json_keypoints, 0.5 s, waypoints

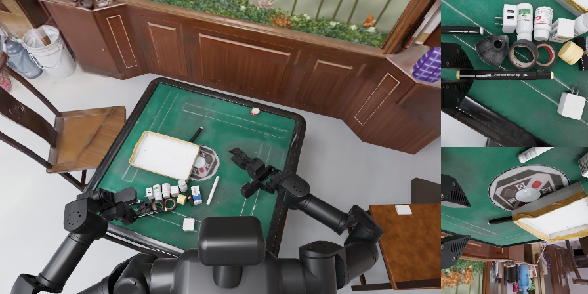R 526 -54 117, 69 61 -39, 33 22 92, 41. L 256 373 90, 4 -20 -98, -97 -22 1, 15. Camera -42 26 1207, 49 -2 -87, -2 -100 1
{"right": {"points": [443.8, -127.1, 164.5, 516.4, -60.7, 89.3, 536.4, -47.2, 145.1]}, "left": {"points": [251.1, 397.5, 207.4, 238.5, 369.4, 90.1, 272.7, 377.3, 89.8]}}

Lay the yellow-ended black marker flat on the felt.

{"right": {"points": [467.5, -104.6, 181.1, 535.9, -37.5, 102.9, 541.1, -8.6, 155.4]}, "left": {"points": [250.4, 397.1, 246.0, 245.8, 370.5, 128.7, 265.3, 375.0, 128.6]}}
